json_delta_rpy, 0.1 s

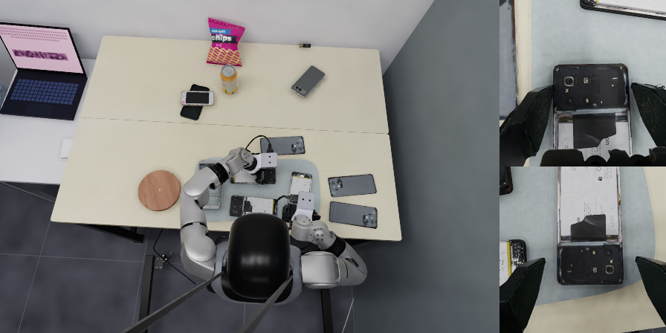R 193 -135 42, 57 -5 -82, -9 -100 0, 81. L 321 -25 24, 3 -59 -81, -100 -7 2, 70. Camera -22 26 1009, 34 1 -94, 7 -100 1

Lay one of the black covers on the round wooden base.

{"right": {"grip": 1.00}, "left": {"position": {"x": 0.2, "y": -0.1, "z": -0.4}, "grip": 0.84}}
